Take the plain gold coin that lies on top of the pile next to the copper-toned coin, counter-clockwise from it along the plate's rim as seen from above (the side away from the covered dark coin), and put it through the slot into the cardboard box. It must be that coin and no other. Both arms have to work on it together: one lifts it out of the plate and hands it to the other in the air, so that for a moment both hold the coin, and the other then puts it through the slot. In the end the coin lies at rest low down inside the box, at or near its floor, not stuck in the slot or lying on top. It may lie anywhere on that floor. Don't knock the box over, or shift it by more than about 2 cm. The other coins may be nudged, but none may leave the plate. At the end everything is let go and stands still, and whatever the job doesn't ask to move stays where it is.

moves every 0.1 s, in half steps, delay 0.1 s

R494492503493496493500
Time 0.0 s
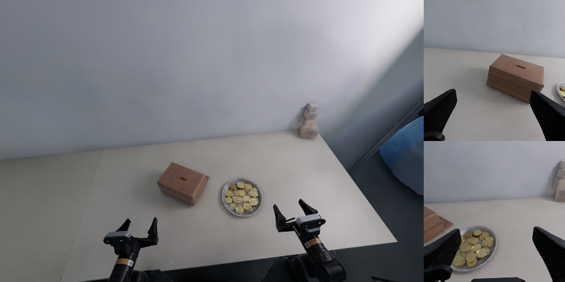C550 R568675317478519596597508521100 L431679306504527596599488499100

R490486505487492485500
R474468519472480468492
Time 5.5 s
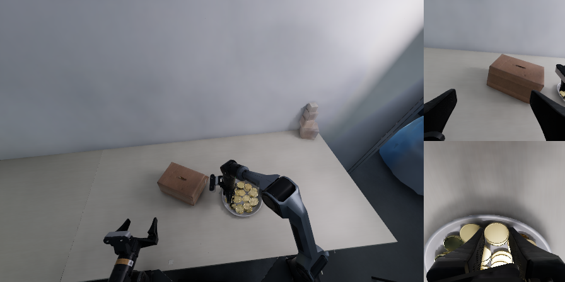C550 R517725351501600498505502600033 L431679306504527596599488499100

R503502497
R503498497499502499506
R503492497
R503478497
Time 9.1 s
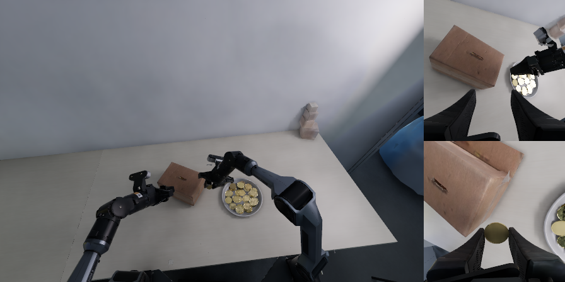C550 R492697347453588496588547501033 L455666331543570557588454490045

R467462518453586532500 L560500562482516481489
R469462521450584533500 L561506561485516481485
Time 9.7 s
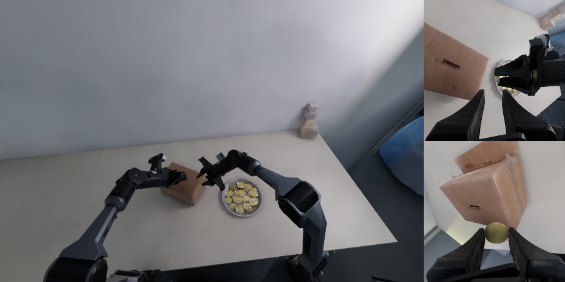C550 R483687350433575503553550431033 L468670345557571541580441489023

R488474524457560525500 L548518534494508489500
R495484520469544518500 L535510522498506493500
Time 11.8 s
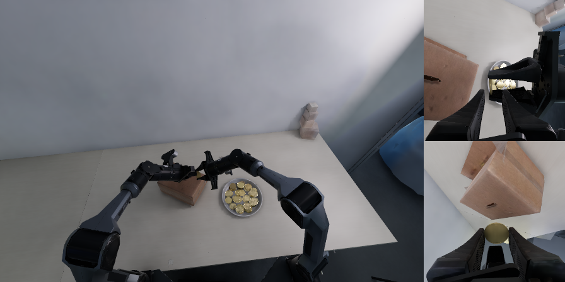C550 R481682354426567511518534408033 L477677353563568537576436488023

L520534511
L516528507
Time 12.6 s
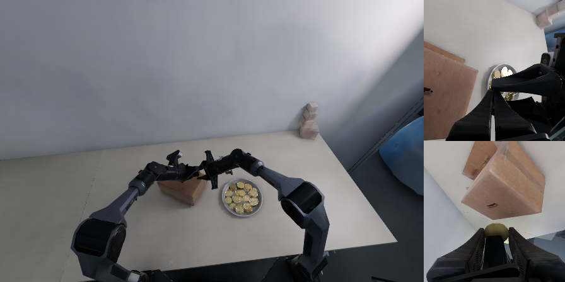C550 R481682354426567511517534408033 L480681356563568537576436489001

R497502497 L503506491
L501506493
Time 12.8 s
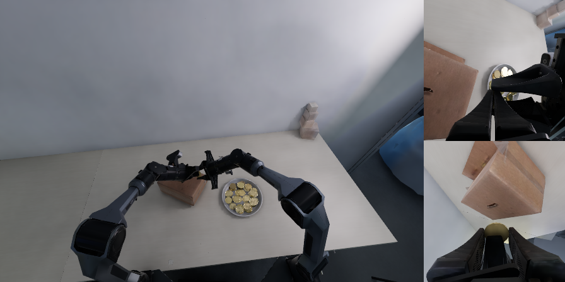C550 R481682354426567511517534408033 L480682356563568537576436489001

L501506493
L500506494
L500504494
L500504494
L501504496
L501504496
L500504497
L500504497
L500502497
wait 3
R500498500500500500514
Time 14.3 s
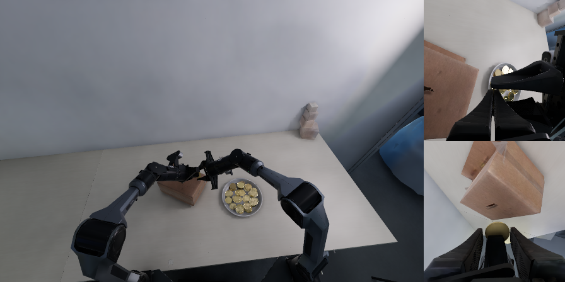C550 R481682354426567511517534408041 L480682355563569536576437487001

L497494506500494497500
L497494506500494497500
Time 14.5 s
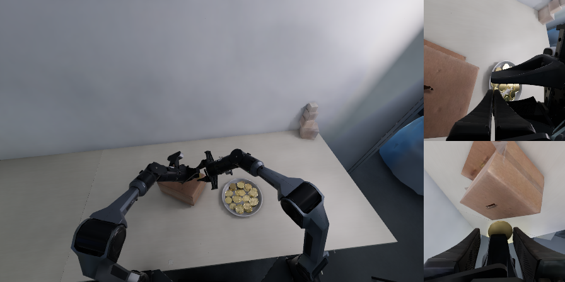C550 R481682354426567511517534408045 L480683354563569536577437487001

L497494506500494497500
R520480508501504501500 L497494506
R540464513504506501500 L499494504
R576436536514514502500 L497498500494492500500
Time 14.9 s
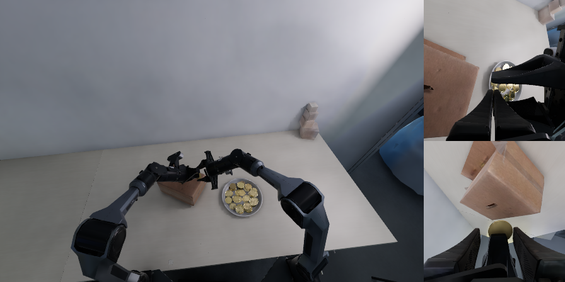C550 R482680355426566512516535408045 L481683354563569535576437488001

R606420559521522501500 L497502497489490503500
R621422573525526499500 L490508493475476512500
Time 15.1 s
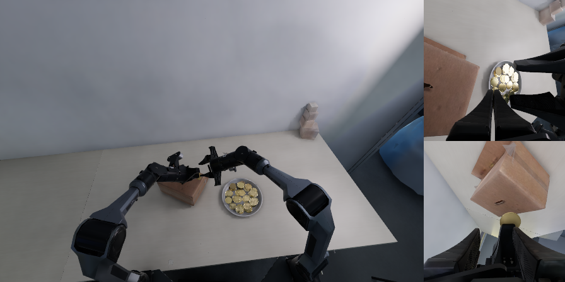C550 R489673360426564520510540409045 L480684354562570535577436492001

R624426576527528498500 L484512491464464521500
R609440565524526495500 L472510498460444528500
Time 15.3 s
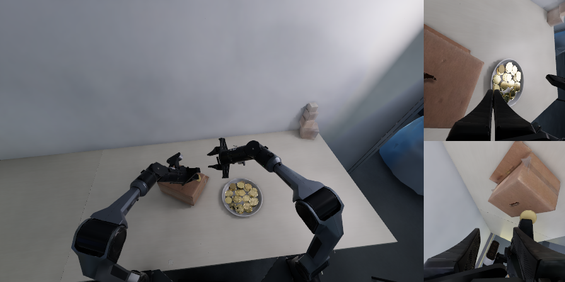C550 R499665366427561531502547412045 L479685352555577532580440505001

R595450551522524494500 L461508507458430532500
R569466538518518495500 L450506518464418535500
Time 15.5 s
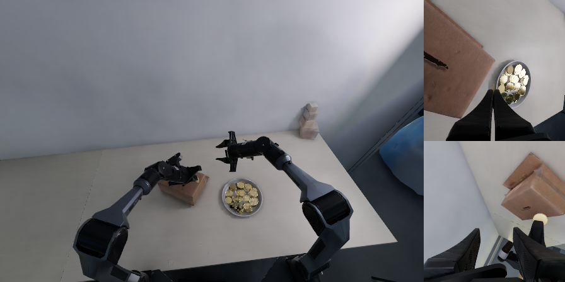C550 R507661371430560538497552414045 L477686352542585531582450526001

R550476528514514497500 L443506528471412536500
R530492515507508498500 L439508533480408536500
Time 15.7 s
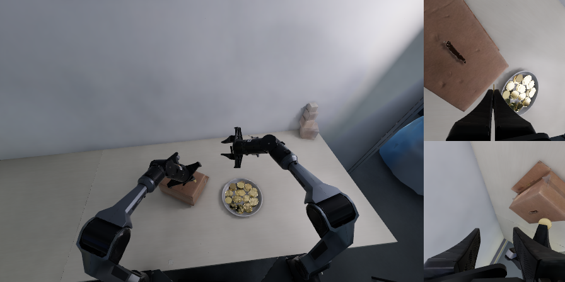C550 R510658373431559543494554416045 L474686353530590531580458544001

R517500508504504496500 L437508534485410536500
R513504504 L444506530491420533500
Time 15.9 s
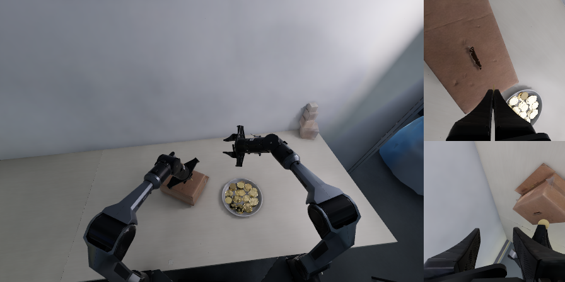C550 R511657374432558545493555417045 L469687355513594530569470566001

R510504504 L451504525495432528500
R509502503 L464502518499452521500
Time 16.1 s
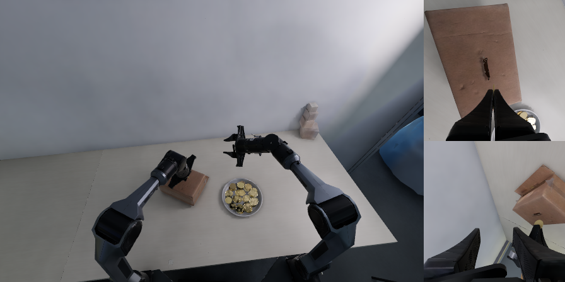C550 R512658374432558545493556417045 L465688357498596528555478581001

R509502503 L473498513502468516500
R507502504 L485496510502484510500
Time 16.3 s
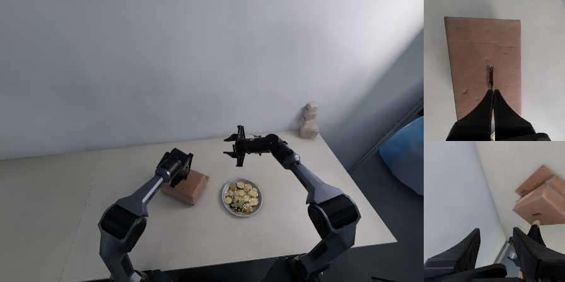C550 R512658374433559545493556417045 L462689358487596526543481588001

R506502503 L493496510502494507500
R504502501 L496496507
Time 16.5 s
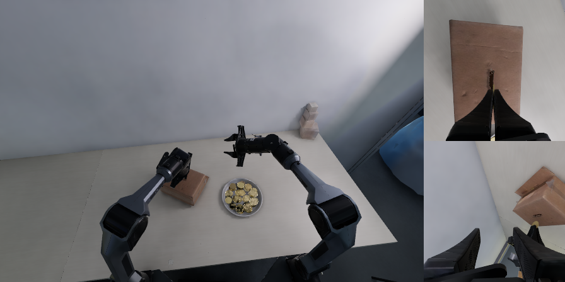C550 R512658374433559546493556418045 L461688358486595526541481589001

L499496507
L499496507
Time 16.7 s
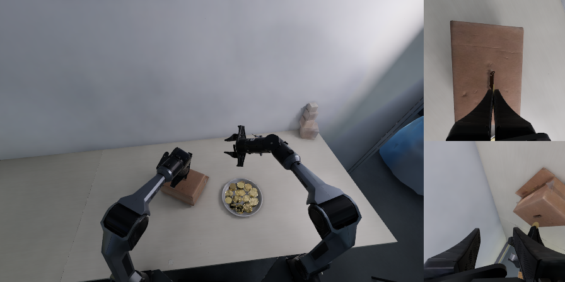C550 R513658374433559546493556418045 L461688358485595526541482589001

L499496507
L499496507
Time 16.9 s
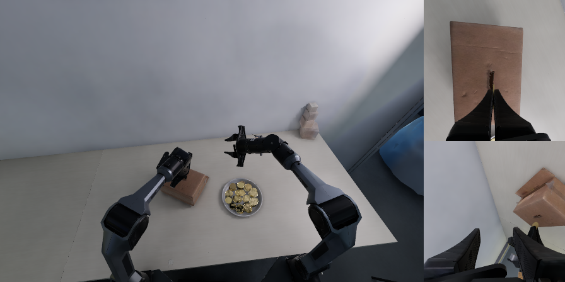C550 R513658374433559546493556418045 L461688358485595526541482589001

L499498504
hold
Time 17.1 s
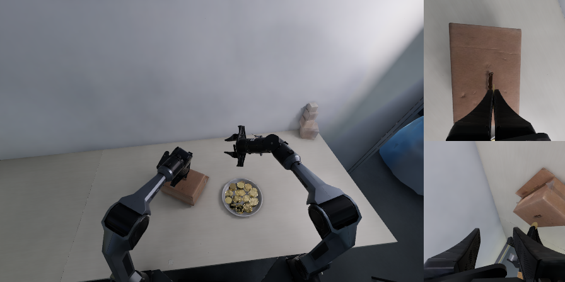C550 R513658374433559546493556418045 L461688359484595527542482589001

hold
hold
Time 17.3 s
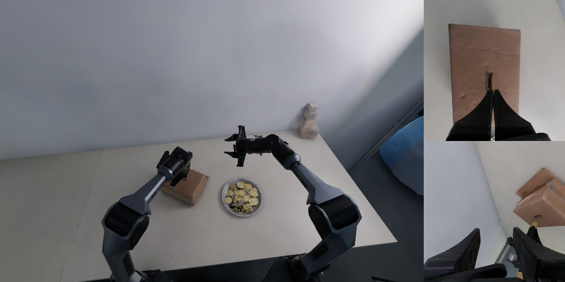C550 R513658374433559546493556418045 L461688359484595527542482589001

L497508500
L492514500
L489522500
L486532500
L489534503
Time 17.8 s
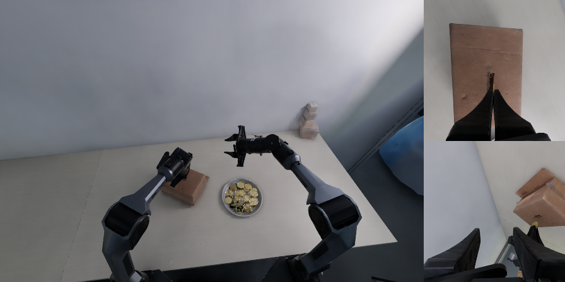C550 R513658374433559546493557418045 L461690358484595526542483589001

L490536507
L493538507
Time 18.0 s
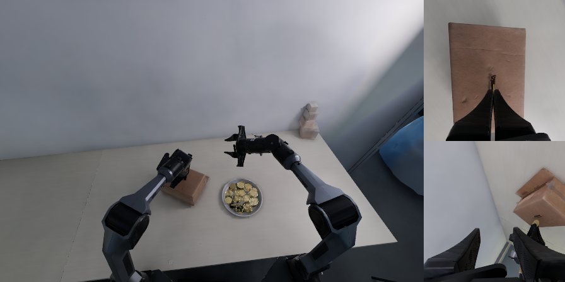C550 R513658374433559546493557418045 L460692359484595526542483589001

L496538507
L496534507
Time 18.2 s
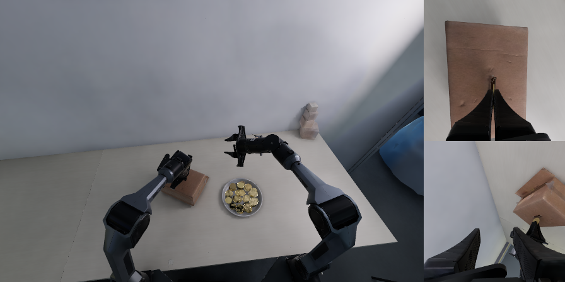C550 R513658374433559546493557418045 L460695359484595527542483589001

L497528506
L496520504
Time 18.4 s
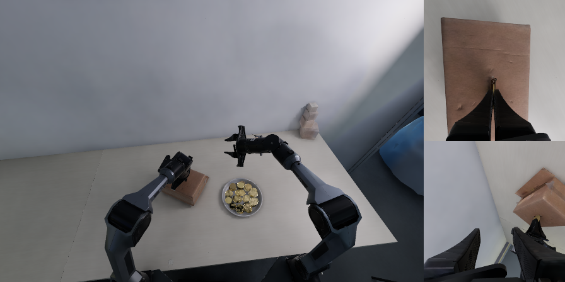C550 R513658374433559546493557418045 L460697360484595527542482589001

L494516503
L494512503
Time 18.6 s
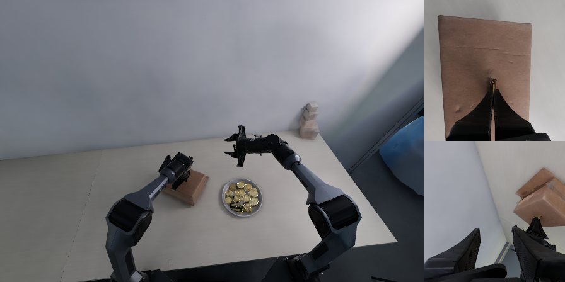C550 R513658374433559546493557418045 L460698360484595527542482589001

L496510502
L494508500
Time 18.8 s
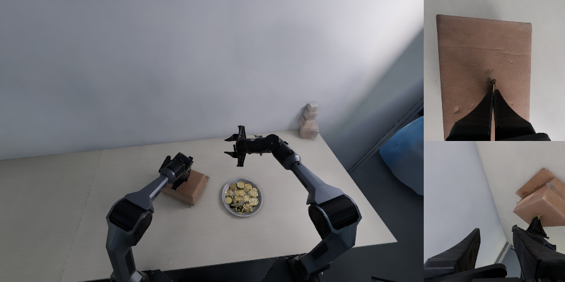C550 R513658374433559546493557418045 L460698360484595527542482589001

L494506500
L494506500
L494506500
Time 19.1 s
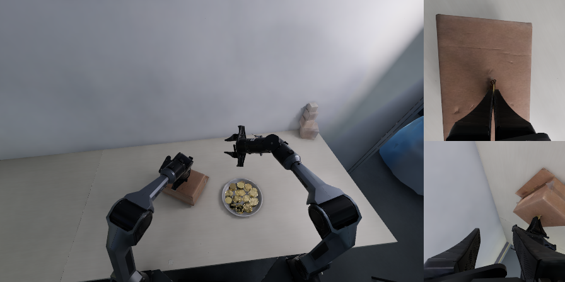C550 R513658374433559546493557418045 L460699360484595527542482589001

L494504500
L497502500
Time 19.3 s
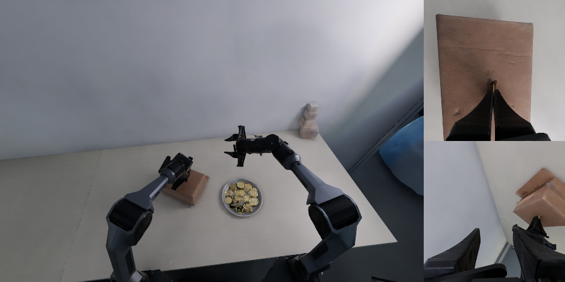C550 R513658374433559546493557418045 L460699360484595527542482589001

hold
hold
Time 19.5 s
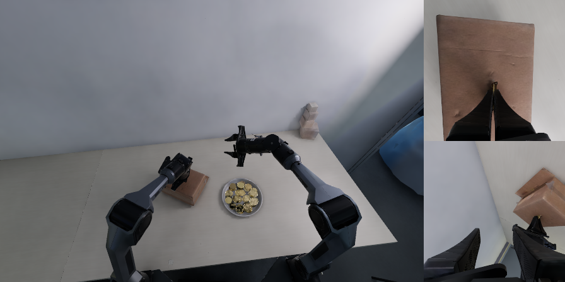C550 R513658374433559546493557418045 L460699360484595527542482589001

hold
L500500500500500500516
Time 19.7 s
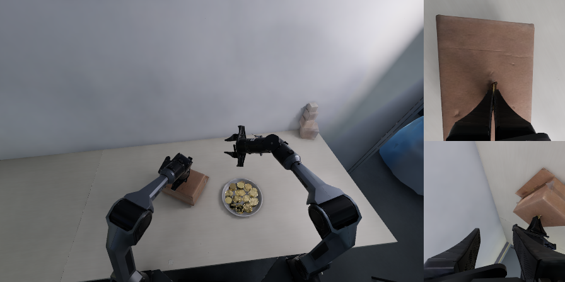C550 R513658374433559546493557418045 L460699360484595527542482589001

L500500500500500500516
L500500500500500500511
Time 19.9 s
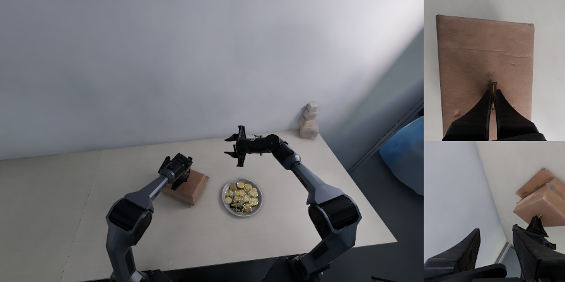C550 R513658374433559546493557418045 L460699360484595527542482589015

hold
hold
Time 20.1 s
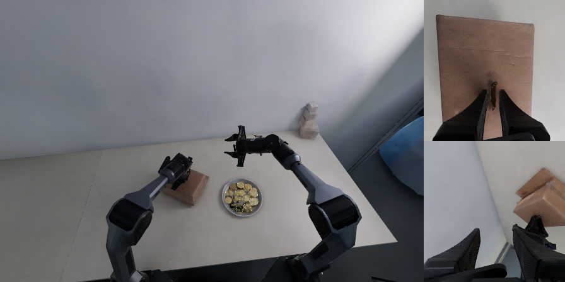C550 R513658374433559546493557418045 L460699360484595527542482589016

hold
L500488500501500499500
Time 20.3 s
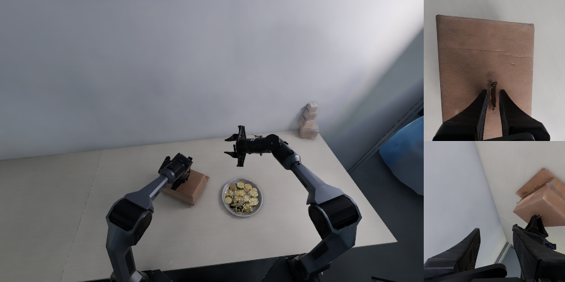C550 R513658374433559546493557418045 L460699360484595527542482589016

L500476503
L500444506510500495500
